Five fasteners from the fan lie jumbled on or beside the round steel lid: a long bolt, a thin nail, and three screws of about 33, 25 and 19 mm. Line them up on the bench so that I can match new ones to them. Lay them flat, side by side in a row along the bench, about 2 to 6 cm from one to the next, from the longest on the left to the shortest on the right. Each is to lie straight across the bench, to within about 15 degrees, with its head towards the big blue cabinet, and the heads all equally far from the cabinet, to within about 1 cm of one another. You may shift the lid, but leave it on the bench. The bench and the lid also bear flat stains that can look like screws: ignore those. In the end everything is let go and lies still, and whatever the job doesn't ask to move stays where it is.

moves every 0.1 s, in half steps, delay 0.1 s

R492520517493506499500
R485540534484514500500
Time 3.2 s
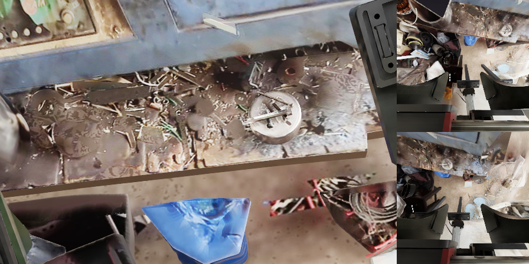C567 R526608298488587548597500525087 L434608274490587548598499522087

R464556554483532502500
R450562565487550500500
R438556561498566499500
R439554553508578496500
R444554547517584498500
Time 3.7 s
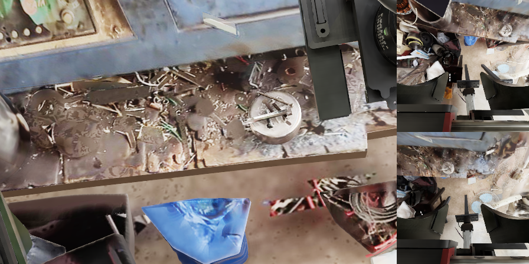C567 R515620307498591541600501503087 L434608274490587548598499522087

R448554545525588497500
R453554545531590500500
R455554546537592502500
R457554547539592506500
R455552549541592507500
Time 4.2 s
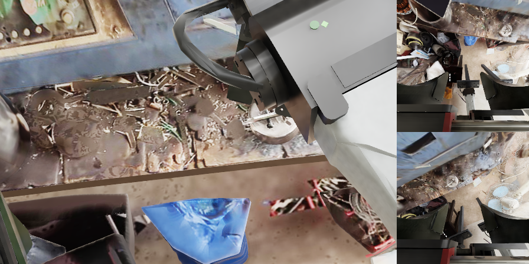C567 R503631311517587547593502463087 L434608274490587548598499522087

R453552555537592505500
R450554555534590502500
R450550555531588500500
R453540549529586495500
R473536530523574493500
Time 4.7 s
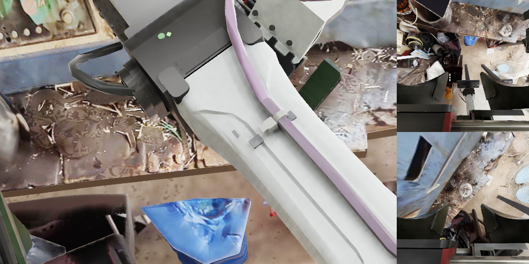C567 R487645323539579547560517422087 L434608274490587548598499522087

R491540514516562490500
R514544501513542487500
R518542507516528487500
R520544501513516487500
R516554500510508488500
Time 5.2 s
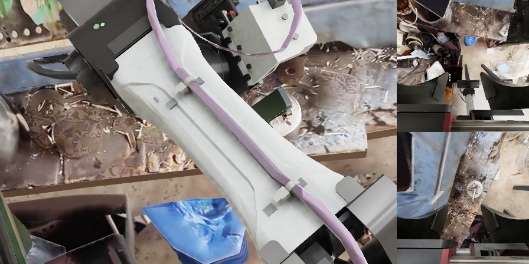C567 R483654327550576542538524411087 L434608274490587548598499522087

R513550500504504488500
R509540502502502488500
R509530502500502487500
R513534497497502485500
R517532485491500482500
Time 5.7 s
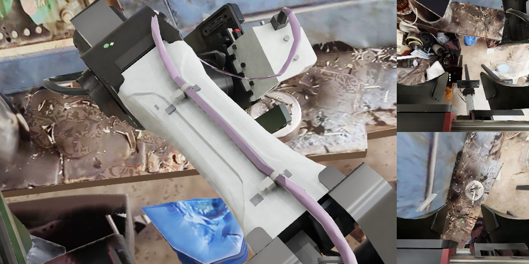C567 R483661327551575541536525410087 L434608274490587548598499522087

R520526478485500483500
R520518478485500483500
R520516478487500484500
R519510480489500486500
R518506481490500487500
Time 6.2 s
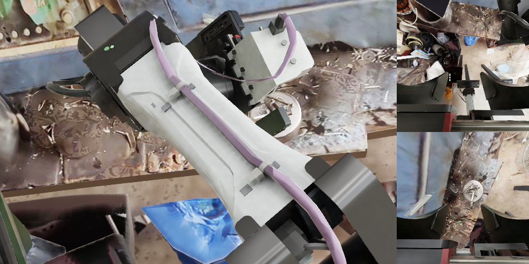C567 R484665327553575539537522410087 L434608274490587548598499522087

R518504481490500487500
R518504481490500487500
R518504481490500487500
R518504481490500487500
R518504481490500487500
R515504484492500488500
R513500487495500491500
R508496493498500493500
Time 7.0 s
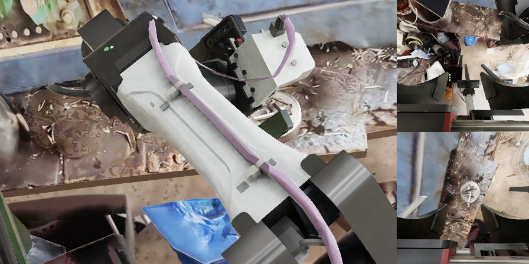C567 R485666325556575536537516409087 L434608274490587548598499522087

R505494497
R504494498
R504496498
R504496498
R503498500
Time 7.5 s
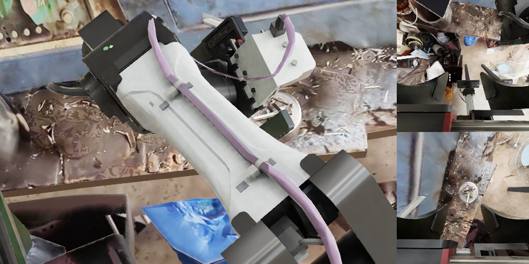C567 R486666324556575536537515409087 L434608274490587548598499522087

hold
hold
R503496500
R503496500
R503496500
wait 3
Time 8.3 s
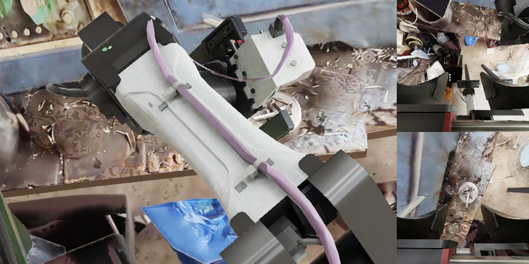C567 R486666324557574536538515409087 L434608274490587548598499522087

hold
hold
hold
R504504498498500499460
R508506496495500496460
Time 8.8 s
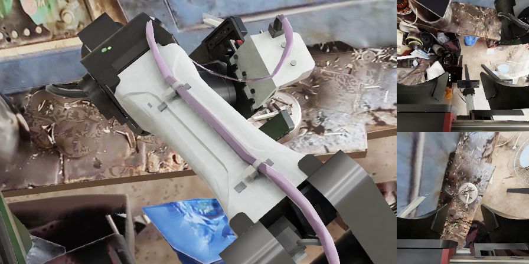C567 R486665324557573536538515409071 L434608274490587548598499522087

R508506496495500496461
R508510496495500496484
R507512498495500496491
R506514499
R504516498
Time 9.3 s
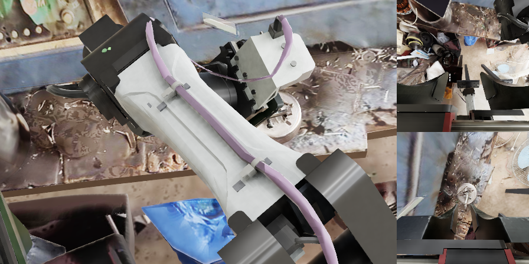C567 R487666324559573535538513408033 L434608274490587548598499522087

R504516498495502496500
R504518498
R504518498
R505516497494500498500
R505514497
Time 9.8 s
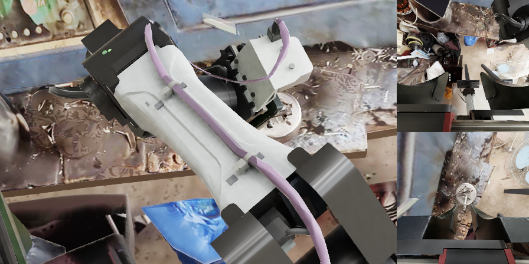C567 R487669324560573534538511408033 L434608274490587548598499522087

R505518497
R505520497494500498500
R505522497493500497500
R505520497494500498500
R505514497
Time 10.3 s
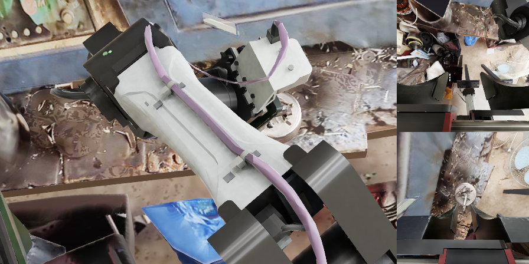C567 R487671323561573532538509408033 L434608274490587548598499522087

R504506498
R504506498
R504506498
R504506498
R504506498
R504506498
R504506498
R504506498
R504506498
R504506498
R504506498
R501506498
R500504497
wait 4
R500502500500500500485
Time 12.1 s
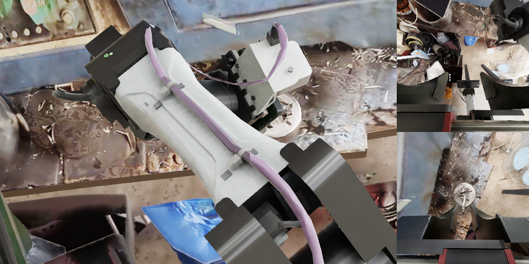C567 R487671323561572532538508408033 L434608274490587548598499522087

R497502500500500500485
R497500500500500500488
hold
hold
hold
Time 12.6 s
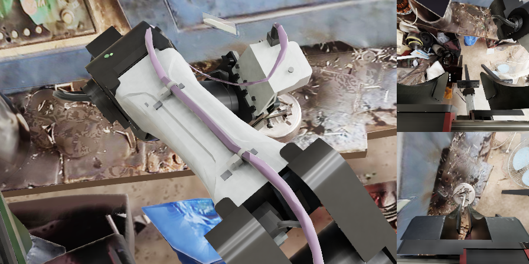C567 R487671323561572532538508408015 L434608274490587548598499522087

hold
hold
hold
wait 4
R499498502502500501494
R499498502500500500494
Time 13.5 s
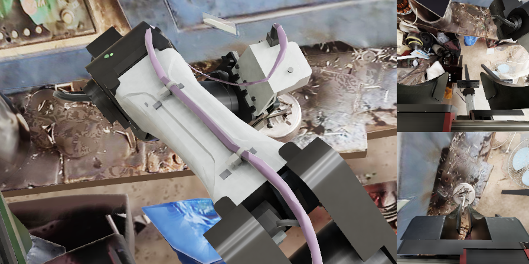C567 R487672323561572532538508408013 L434608274490587548598499522087

hold
hold
hold
hold
hold
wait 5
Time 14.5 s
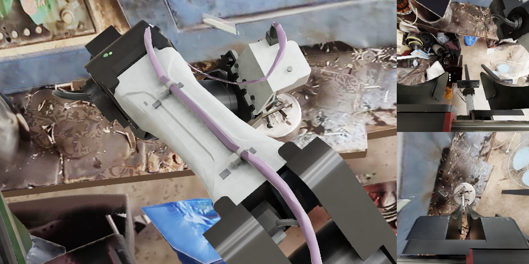C567 R487672323561572532538508408010 L434608274490587548598499522087

hold
R500500500500500500491
R500500500502500501491
R500500500500500500492
R500500500500500500492
R500500500500500500492
R497470503508500506492
R495440506514500511492
R494424508517500514492
R491410508520498516492
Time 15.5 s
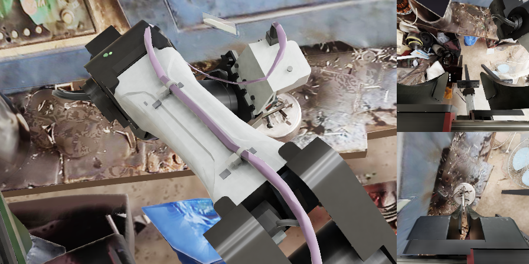C567 R487671323561572532538508408009 L434608274490587548598499522087

R475420505518484512492
R458440502515468507492
R426460496510442498492
R399472495508422491492
R381472501509408489492
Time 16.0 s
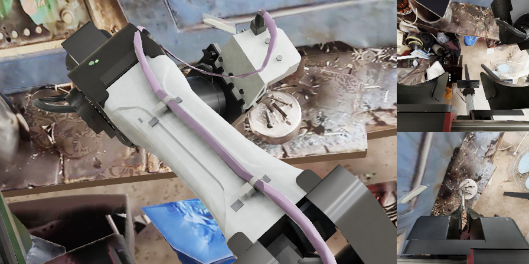C567 R479664321552573545557510419009 L434608274490587548598499522087

R376466507512402489492
R373460513513398493492
R368454517518396497492
R357470515521396506492
R343486512520394516492
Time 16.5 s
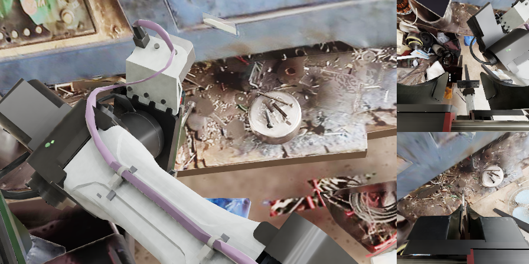C567 R459666317524571566594498467009 L434608274490587548598499522087

R362498514519414521492
R384498516520432524492
R415492519518458522492
R438494516515474520492
R452496512510484516492
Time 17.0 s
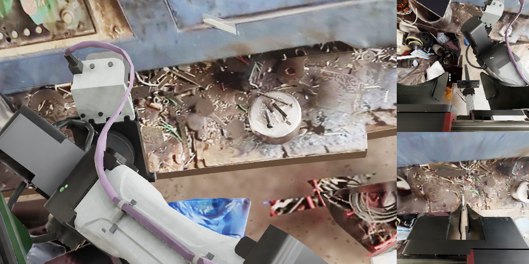C567 R446673317499570571600500502009 L434608274490587548598499522087

R461504507507488513492
R476510504507494508492
R486510504505500504492
R486504504506500505492
R485500506507500508492
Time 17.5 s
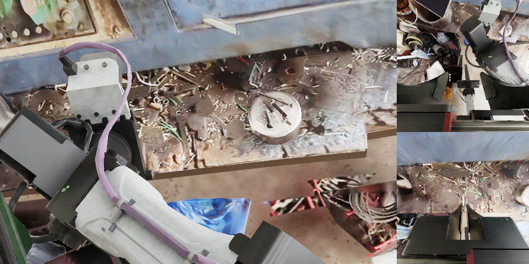C567 R445675318497570571600499505009 L434608274490587548598499522087

R485494506507500508492
R485492506507500508492
R485492506507500508492
R484490507508500509492
R484490507508500509492
R484490507508500509492
R484492507508500509492
R484490507508500509492
R484492507508500509492
R484492507508500509492
R484492507508500509492
R484492507508500509492
R484490507508500509492
R485492506507500508492
R488492506505500507492
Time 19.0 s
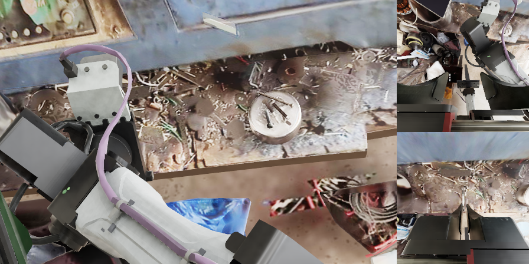C567 R445675318496570571600500505009 L434608274490587548598499522087

R489492507506500505492
R489492507506500505492
R491492505506500505492
R492492507506500505492
R492492507506500505492
R492492507505500504492
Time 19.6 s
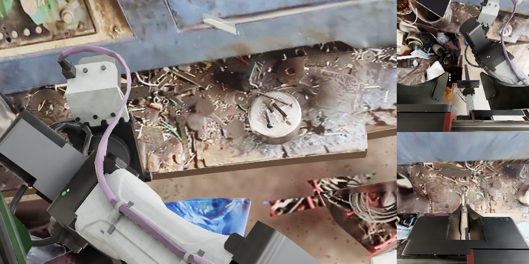C567 R444675318496570572600500506009 L434608274490587548598499522087

R492490507505500504492
R492492507505500504492
R495496506
R499502507502502501492
R501506508
R501508506
R501510506500502500492
R501510506
R501512506
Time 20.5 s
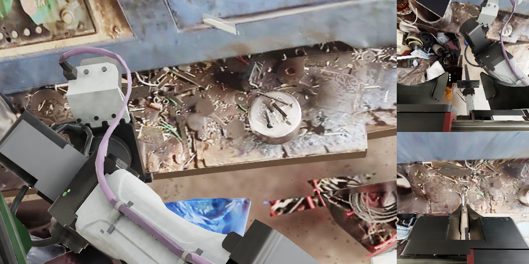C567 R444676318496570571600500506009 L434608274490587548598499522087

R501510506
R502510507500502500492
R501512506
R502512507
R501510506
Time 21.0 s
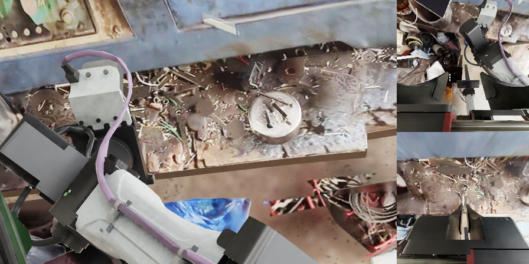C567 R445678318497571570600498506009 L434608274490587548598499522087

R501508506500502500492
R502512507
R502514507
R502512507
R501514506500502500492
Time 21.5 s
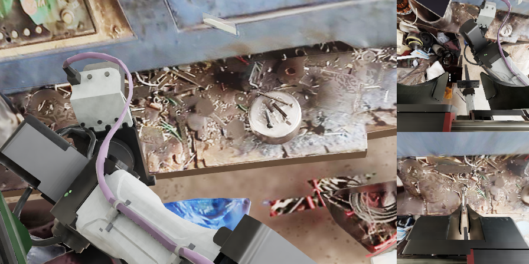C567 R445679317498571570600498506009 L434608274490587548598499522087

R503518505
R500500500500500500492
hold
hold
hold
R500500500500500500516
R500500500500500500516
R500500500500500500513
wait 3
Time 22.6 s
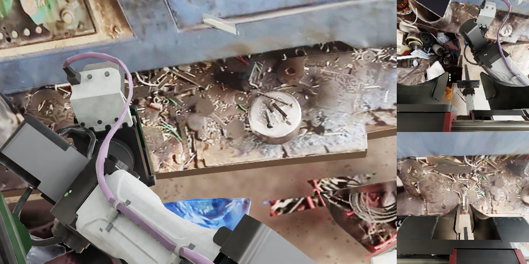C567 R445679317498571570600498506024 L434608274490587548598499522087

R496468505505500507500
R492434507510500513500
R492402509513500519500
R493370512518500525500
R524378515521498522500
R560406515519498518500
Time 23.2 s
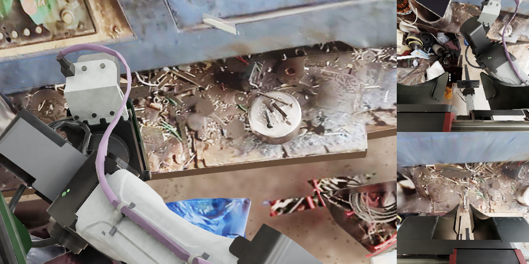C567 R444671318494568573600503506024 L434608274490587548598499522087

R600444517513496506524
R625460529510494500524
R630458533509490502515
R623452533509486505500
R603446535517480514500
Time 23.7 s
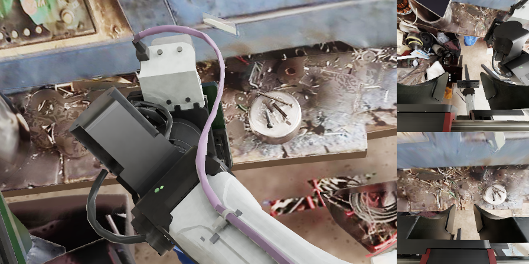C567 R473667319499567574600498504048 L434608274490587548598499522087

R588448538523474519500
R558452534523476519500
R530450532525476517500
R496458527519480515500
R482472519514482511500
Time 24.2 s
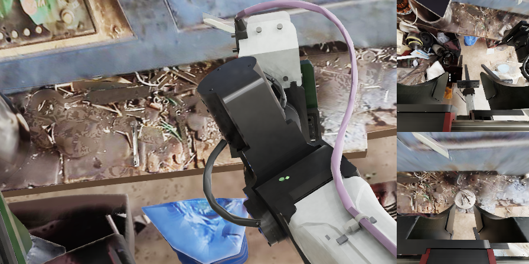C567 R491667323493564576600500509048 L434608274490587548598499522087

R477480515510486510500
R484488513508490509500
R491496508503496505500
R499504504500500503500
R499502504
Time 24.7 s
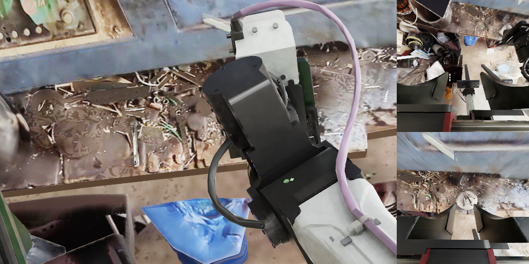C567 R490667323490564576599501512048 L434608274490587548598499522087

R498498506
R498494506
R498492506
R499492507
R499492507
R498492506
R498492506
R498492506
R499492507
R499492507
R498492506
R498492506
R498492506
R498492506
R498492506
R498492506
R498492506
R498492506
R496492505
R495494503
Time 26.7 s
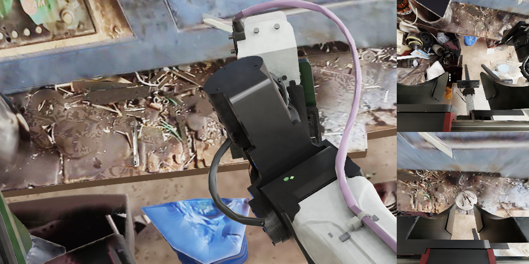C567 R490667323491565576599501512048 L434608274490587548598499522087

R495494503
R495494503
R496494502
R494496501
R492500501502498501475
R487504503502498501475
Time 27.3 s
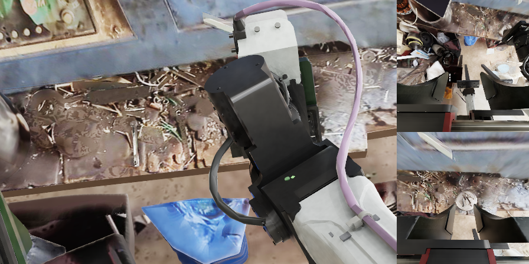C567 R490667324490564576599501512043 L434608274490587548598499522087

R486506501502498501485
R487510500
R493512499498498499500
R494514498
R494516498
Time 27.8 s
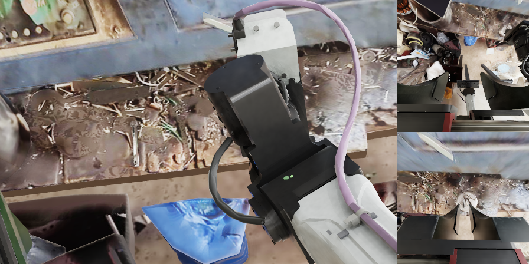C567 R490668324490564576599501512023 L434608274490587548598499522087

R494516498497498497500
R495516496
R495516496
R495516496497498497500
R497518495
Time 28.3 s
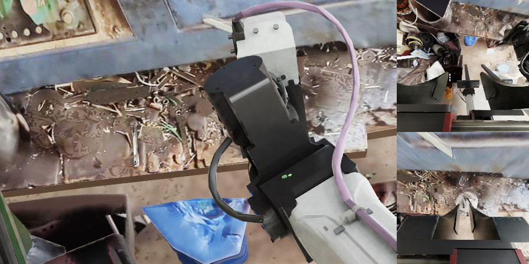C567 R490669324491565576599501512023 L434608274490587548598499522087

R497520495494498498500
R497518495
R495518493
R495518493495498496500
R495518493
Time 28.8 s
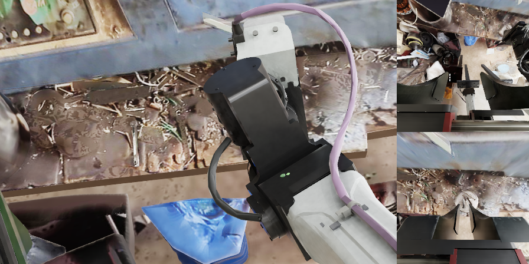C567 R490671324491566575599500512023 L434608274490587548598499522087

R495520493
R497518495495498496500
R497518495
R497518495
R497516495497498497500
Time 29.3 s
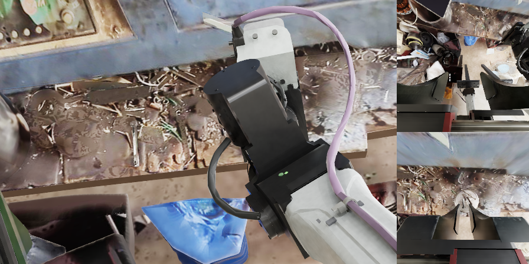C567 R490673324492567574599499512023 L434608274490587548598499522087

R498518493495498496500
R498522493493498497500
R499524492493498497500
R500500500500500500500
R500500500
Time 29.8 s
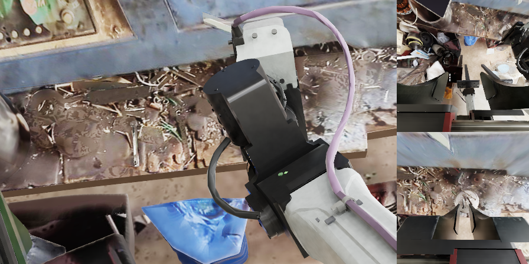C567 R490673324492567574599500512023 L434608274490587548598499522087

hold
hold
R497500497500500500491
R497500497500500500491
R498500499500500500491
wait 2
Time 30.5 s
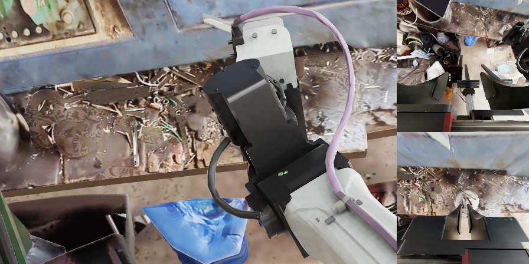C567 R490673324492567574599500512013 L434608274490587548598499522087

hold
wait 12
R500500500500500500495
R500502500500500500495
R500502500500500500492
R500500500500500500493
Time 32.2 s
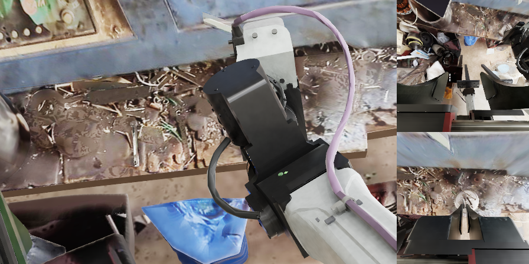C567 R490673324492567574599500511008 L434608274490587548598499522087

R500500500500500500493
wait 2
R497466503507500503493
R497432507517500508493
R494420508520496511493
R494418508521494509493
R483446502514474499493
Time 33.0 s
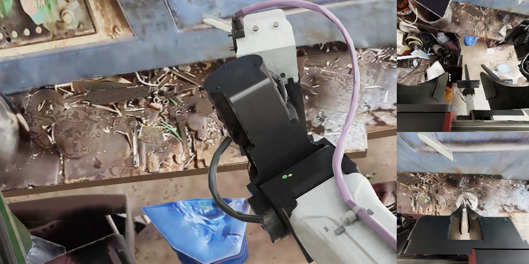C567 R489665325489561579599503511008 L434608274490587548598499522087

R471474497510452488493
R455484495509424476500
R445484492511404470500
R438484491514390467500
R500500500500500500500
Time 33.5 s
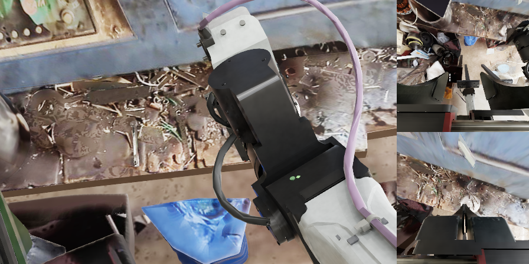C567 R484664324467562572587491548000 L434608274490587548598499522087

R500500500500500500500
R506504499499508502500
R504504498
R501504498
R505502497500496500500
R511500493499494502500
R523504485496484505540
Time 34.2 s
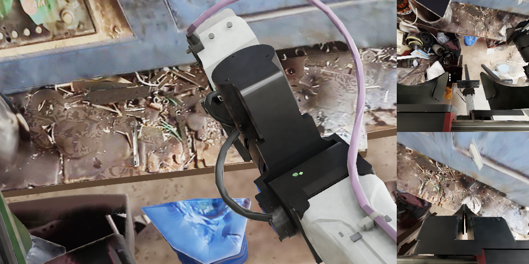C567 R484664324468562572588492547000 L434608274490587548598499522087

R535502479494476511540
R529498480497474510536
R514492483500474510509
R494496485501476508505
R489500486501482506500
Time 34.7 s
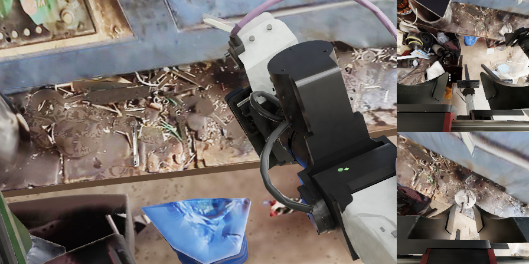C567 R491668321461564566585498553047 L434608274490587548598499522087

R491496495500490503500
R496492505504496501500
R495490506
R495490506
R495490506504496501500
R495490506504496501500
R495490506504496501500
R495490506504496501500
R495490506504496501500
R495490506
R495490506
R496490505
R496492505
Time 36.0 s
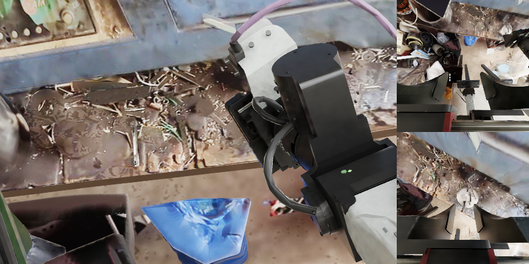C567 R491668321459565565584498555047 L434608274490587548598499522087

R496492505
R497492503
R497494503
R497494503
R497494503
R497494503
R497494503
R497494503
R499494504
R499494504
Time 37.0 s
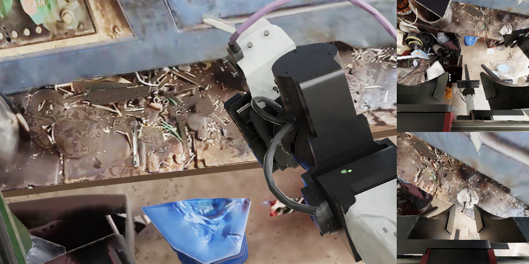C567 R491668321458564564583498555047 L434608274490587548598499522087

R499494504
R500496503
R500496503
R500496503
R503502500498500499473
R505506497498498499473
R507510495497498497483
R505514494
